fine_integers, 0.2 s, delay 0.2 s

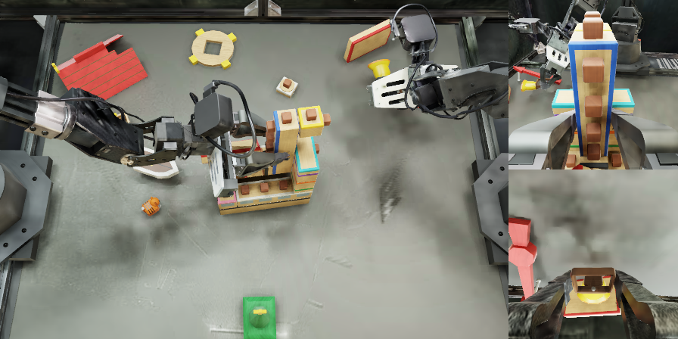R 224 -237 54, 56 14 -82, -24 97 1, 38. L 56 -24 162, 13 -96 -25, -99 -14 -1, 31. Camera -267 12 839, 38 0 -92, 1 -100 0
22369,-23656,5393,-2984,25123,1064,3845,5602,-2398,16208,15021,-13157,11751,3102

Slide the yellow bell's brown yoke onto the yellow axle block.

22640,-23181,8619,-2714,25048,1330,0,5600,-2403,16211,15018,-13174,11748,0
